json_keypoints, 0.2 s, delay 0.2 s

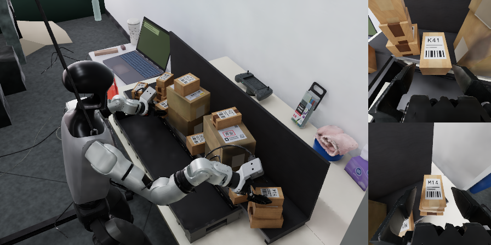R 399 -392 180, 80 -42 -44, -46 -89 0, 69. L 339 248 77, 85 19 -50, 22 -98 0, 73. Camera -117 -874 994, 35 69 -64, 89 -46 -1
{"right": {"points": [303.2, -341.7, 232.5, 419.2, -352.7, 179.7, 378.0, -431.2, 179.9]}, "left": {"points": [237.5, 225.7, 136.3, 349.4, 202.7, 77.0, 329.1, 293.6, 76.6]}}

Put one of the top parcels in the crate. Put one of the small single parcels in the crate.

{"right": {"points": [308.3, -341.2, 218.6, 423.8, -353.7, 165.4, 382.4, -431.1, 166.2]}, "left": {"points": [255.3, 231.1, 130.9, 367.4, 208.0, 72.1, 347.5, 298.7, 71.9]}}
